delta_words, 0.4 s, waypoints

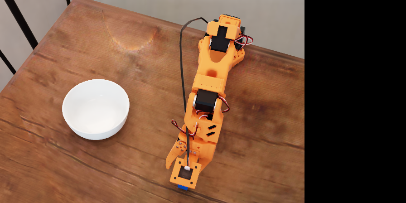R 61 681 332, -12 93 -34, 94 -1 -33, 42. Camera 719, 0 81 58, 100 0 0

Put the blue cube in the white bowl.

R right 1 down 19 near 7 tipaway 1 tipright 1 close 1
